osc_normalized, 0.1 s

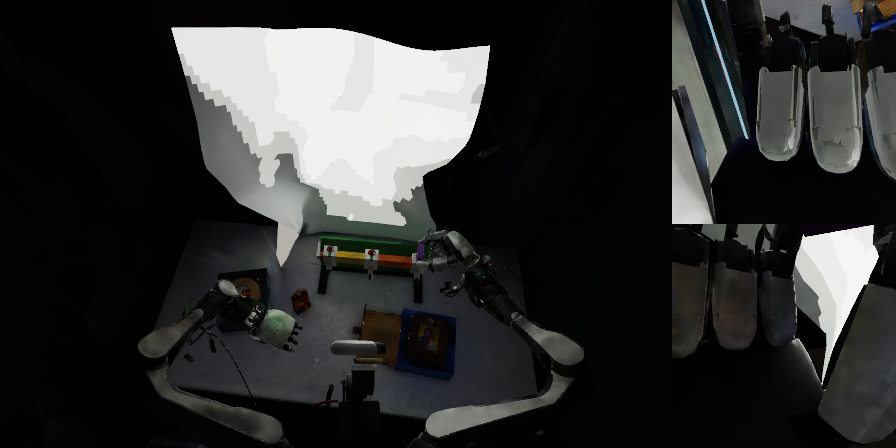R 510 -229 233, 24 97 -3, -97 24 1, 51, tips 43 109 71, 46 33 78, 26 76 7, 41 75 -7, 54 72 -21. L 299 210 97, -48 20 -85, -32 -95 -5, 31, tips 46 -98 67, 45 -42 71, 25 -71 7, 30 -78 -17, 50 -69 -22. Camera -93 22 1288, 56 0 -83, -2 -100 -2

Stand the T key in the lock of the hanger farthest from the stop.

[-0.002, 0.002, 0.001, 0.001, -0.001, -0.048, 0.89, 0.000, 0.000, 0.000, 0.000, 0.000, 0.000, 0.000, 0.000, 0.000, 0.000, 0.000, 0.000, 0.000, 0.000, 0.000, 0.000, 0.000, 0.000, 0.000, 0.000, 0.000, 0.22, 0.000, 0.000, 0.000, 0.000, 0.000, 0.000, 0.000, 0.000, 0.000, 0.000, 0.000, 0.000, 0.000, 0.000, 0.000]
